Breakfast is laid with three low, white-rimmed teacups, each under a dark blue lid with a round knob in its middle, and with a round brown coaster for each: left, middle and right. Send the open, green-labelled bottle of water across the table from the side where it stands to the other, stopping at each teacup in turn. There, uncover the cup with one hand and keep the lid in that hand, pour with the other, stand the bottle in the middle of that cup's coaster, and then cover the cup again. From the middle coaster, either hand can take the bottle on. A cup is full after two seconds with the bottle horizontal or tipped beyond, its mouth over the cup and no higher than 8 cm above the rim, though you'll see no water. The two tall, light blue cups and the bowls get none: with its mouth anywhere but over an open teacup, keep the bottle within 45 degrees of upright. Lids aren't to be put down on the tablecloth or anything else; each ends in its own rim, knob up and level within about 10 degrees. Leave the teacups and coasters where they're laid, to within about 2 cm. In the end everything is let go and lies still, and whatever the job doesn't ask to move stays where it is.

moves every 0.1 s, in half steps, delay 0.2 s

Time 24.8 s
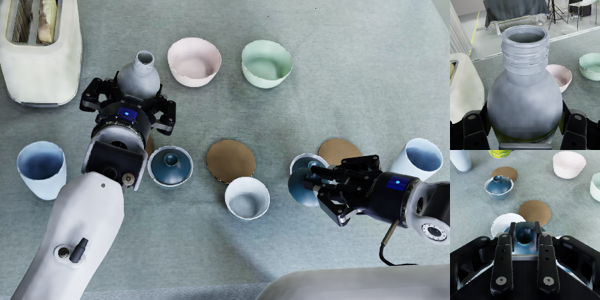C557 R562671348434557550560500580026e653642286 L491662384510537592403484517066e464653272

L556498470500522520490
L563498465500524522490
L563496465502524524490
L544500477501518516490
L544498479501518516490
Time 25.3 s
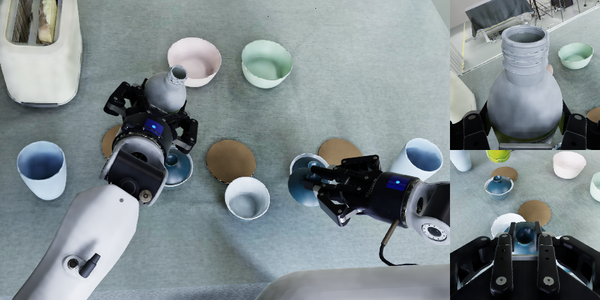C557 R562671348434557550560500580026e653642286 L503661377519539590411468532066e462652271

L556492472502522522490
L544492479501516514490
L542494479501516516490
L554494472502522522490
L544494479503518514490
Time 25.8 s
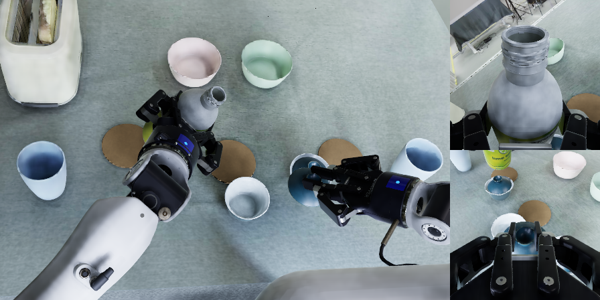C557 R562671348434557550560500580026e653642286 L515661371527542586423455546066e461651272

L544494479503516516490
L556494472502522524490
L546492479503516514490
L523504492507512517490
L519520493510514529490
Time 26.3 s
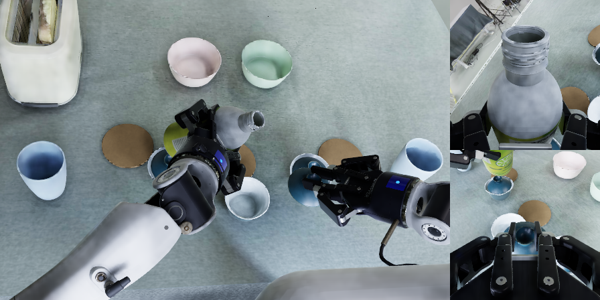C557 R562671348434557550560500580026e653642286 L527661364534547582442442557066e461650276

L510528501514514533490
L500530506514512533490
L493532510514510533490
L491532513515510533490
L491532513514510533490
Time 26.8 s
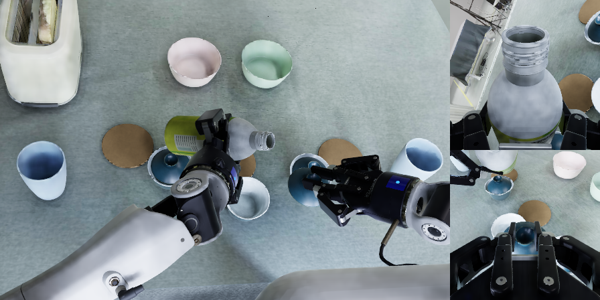C557 R562671348434557550560500580026e653642286 L529667364530547583466424555066e461649279

L493532512514510533490
L495530512515512533490
L497532510514512533490
L497530510514510533490
L501528510514510533490
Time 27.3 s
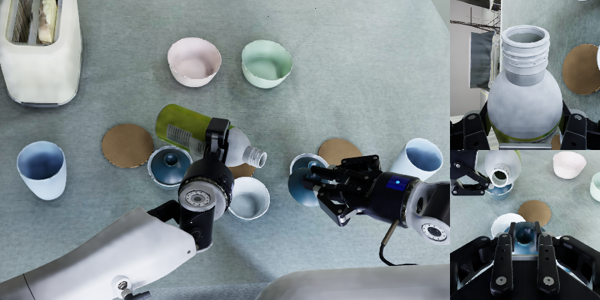C557 R562671348434557550560500580026e653642286 L527676367524544586498411546066e460647282

L505528508514512533490
L507524509514512529490
L506516504509506519490
L506512504507506515490
L506510504509506517490
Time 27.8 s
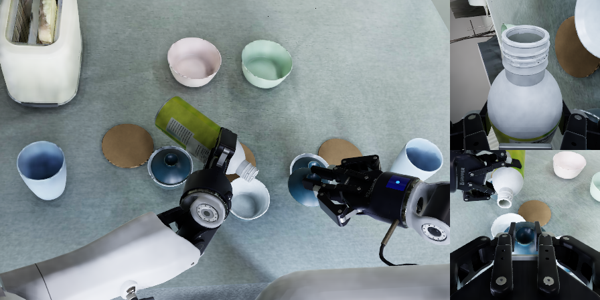C557 R562671348434557550560500580026e653642286 L527683369520540589527410534066e461646285

L506510504507504515490
L506502502505502508490
L504496502506502506490
L502494502504500504490
L502494502504500504490
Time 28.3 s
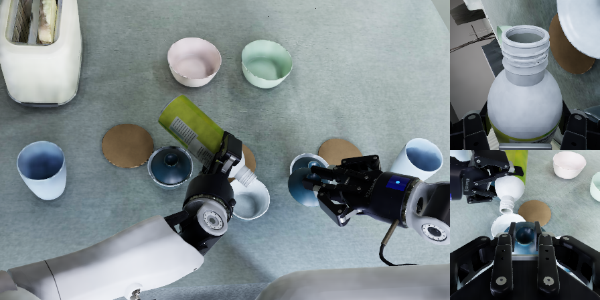C557 R562671348434557550560500580026e653642286 L527686369518537591539412528066e463647287

L504492500506500504490
L504492500506500504490e506506494
L506494500504502504490
L504498498504500502490
L504496498506500502490
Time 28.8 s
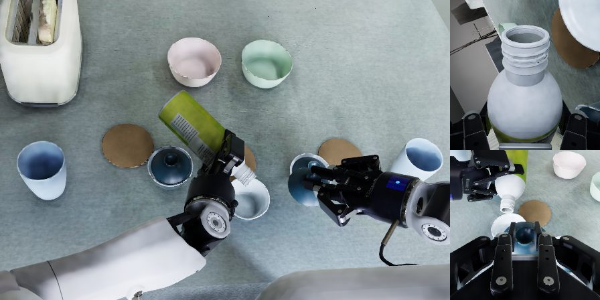C557 R562671348434557550560500580026e653642286 L527685370516535592543413525066e464647287

L504498496504500504490
L504498498504500504490
L504496498504502504490
L502496498504500504490
L502494500506500504490
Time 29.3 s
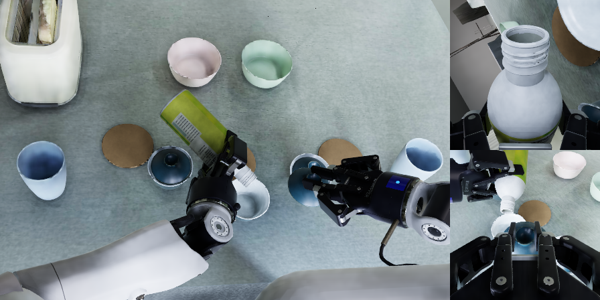C557 R562671348434557550560500580026e653642286 L528684369515532593546414522066e464647287

L504494500506500504490
L504494500506500504490
L504494502
L502496502
hold
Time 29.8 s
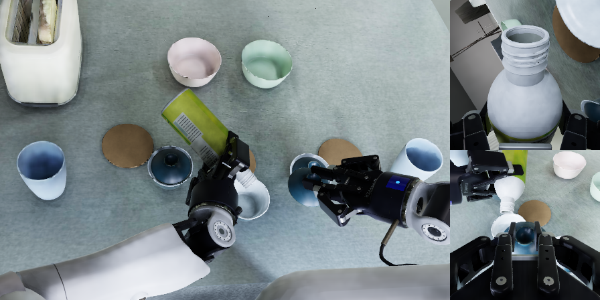C557 R562671348434557550560500580026e653642286 L528683369514529595549415519066e465648287

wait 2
L502504500494500494490
L502508500487500485490
L498504502482500477490
L496504500480498470490
L494490498483494467490
L495478492483492467490
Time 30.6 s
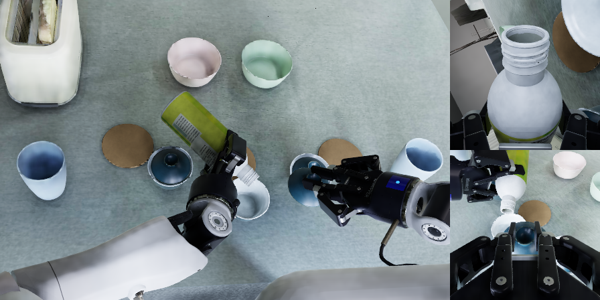C557 R562671348434557550560500580026e653642286 L528684370518537591538412528066e464647287

L497472492483490467490
L499472492483490467490
L501472490483490465490
L501470490483490465490
L503470488485490467490
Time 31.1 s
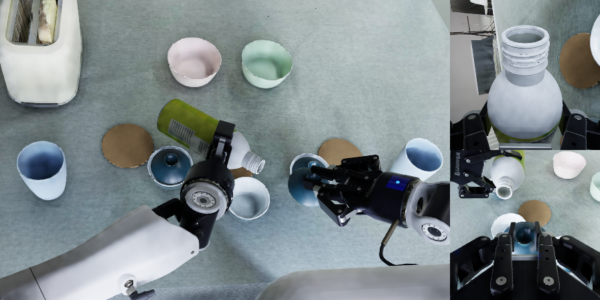C557 R562671348434557550560500580026e653642286 L528678368525545586507411545066e461647283

L505468488485490467490
L509470487483492465490
L511466489485490465490
L509468489485490467490
L509468489483492465490
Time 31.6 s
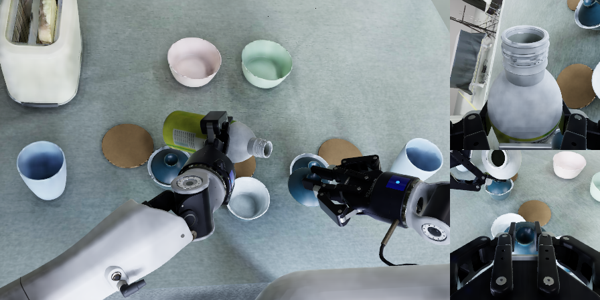C557 R562671348434557550560500580026e653642286 L530670365533550581476422558066e460649280

L504470498483490465490
L504474504485490465490e517514489
L509486517485490465490e526516496
L516500527483490465490
L517504533483490465490
